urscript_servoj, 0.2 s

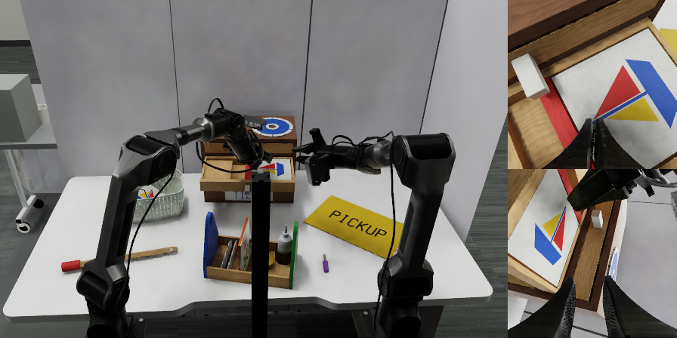R joints 6 93 -49 -70 -40 -44, 405 -133 240, 66 69 -31, 18 25 95, 21. L joints -38 117 -103 3 45 -2, 435 -16 192, 45 -32 -83, -55 -84 2, 0. Camera -657 28 870, 84 -3 -54, -4 -100 0
servoj([0.0992, 1.6232, -0.8533, -1.2272, -0.7063, -0.7678]) # right
rq_move(201) # right
servoj([-0.6693, 2.0356, -1.7898, 0.0515, 0.7941, -0.0339]) # left
rq_move(255) # left

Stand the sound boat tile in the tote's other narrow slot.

servoj([0.0723, 1.6544, -0.8388, -1.3251, -0.7830, -0.8235]) # right
rq_move(199) # right
servoj([-0.6763, 2.0520, -1.7551, 0.0820, 0.7333, -0.0501]) # left
